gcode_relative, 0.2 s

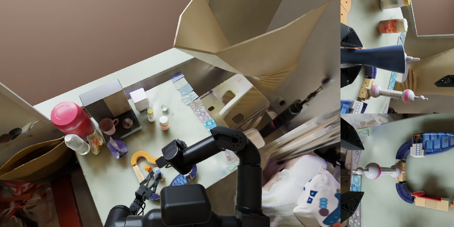R 367 -55 271, 19 -32 -93, 86 52 0, 71. L 276 124 134, 84 -48 -26, -49 -87 1, 30. Camera 64 28 1450, 42 1 -91, 0 -100 -1

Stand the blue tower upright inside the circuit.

T1 G91 G1 X0.0 Y0.0 Z0.0 A0.0 B0.0 C0.0 S71.6
T2 G91 G1 X0.7 Y0.0 Z0.9 A-0.1 B-0.2 C0.0 S64.2
